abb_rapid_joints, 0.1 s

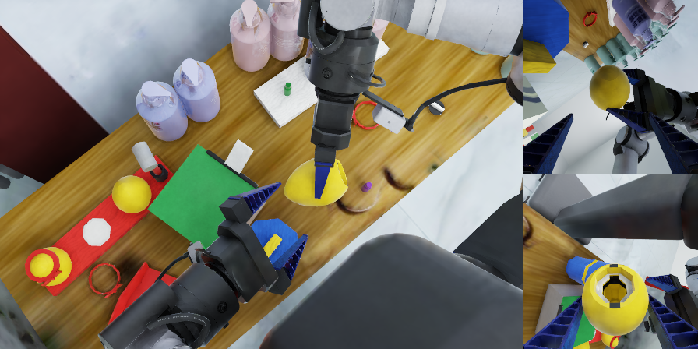R joints -41 -66 38 -94 -117 93 81, 232 -180 303, -52 53 -67, -40 54 74, 76. L joints -7 23 -27 -129 68 63 -6, 225 -103 333, 9 -91 -40, 81 -17 56, 98. Camera 173 -1 1135, 15 -14 -98, -68 -73 0
T_ROB_R: MoveAbsJ [-41.0,-66.0,38.1,-93.5,-117.3,92.5,80.7], vmax, fine, tool0;
T_ROB_R: g_MoveTo 75.8;
T_ROB_L: MoveAbsJ [-6.8,22.9,-27.3,-128.5,67.5,62.9,-6.1], vmax, fine, tool0;
T_ROB_L: g_MoveTo 98.4;

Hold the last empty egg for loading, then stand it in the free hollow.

T_ROB_R: MoveAbsJ [-41.0,-66.1,38.2,-93.5,-117.3,92.5,80.7], vmax, fine, tool0;
T_ROB_R: g_MoveTo 60.4;
T_ROB_L: g_MoveTo 99.1;
